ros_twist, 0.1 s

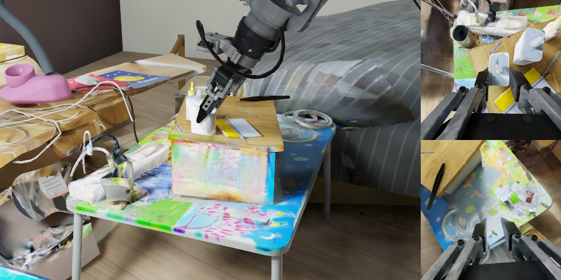R 546 -345 168, 20 39 -90, 81 -58 -7, 25. L 550 73 152, 52 -4 -86, -15 -99 -4, 27. Camera 296 880 457, 27 -88 -38, -96 -29 1

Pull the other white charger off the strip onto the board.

right_twist: {linear: {x: -0.170, y: -0.122, z: -0.059}, angular: {x: -0.18, y: -0.16, z: 0.17}}
right_gripper: {position: 0.030}
left_twist: {linear: {x: -0.002, y: 0.000, z: -0.004}, angular: {x: 0.00, y: 0.00, z: 0.00}}
left_gripper: {position: 0.000}
